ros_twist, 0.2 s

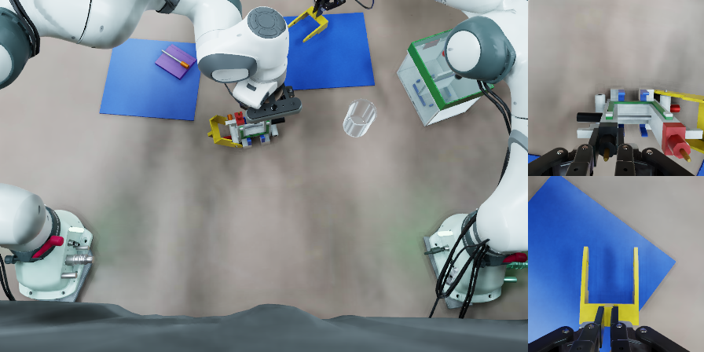R 655 -157 77, -16 16 -97, 74 67 -1, 10. L 309 -8 126, -2 0 -100, -24 97 0, 21. Camera -172 1 1146, 29 0 -96, 1 -100 1

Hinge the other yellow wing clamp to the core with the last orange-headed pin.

right_twist: {linear: {x: -0.024, y: 0.003, z: -0.001}, angular: {x: 0.00, y: 0.02, z: -0.71}}
right_gripper: {position: 0.000}
left_twist: {linear: {x: 0.016, y: 0.009, z: 0.002}, angular: {x: 0.00, y: 0.01, z: 0.57}}
left_gripper: {position: 0.000}
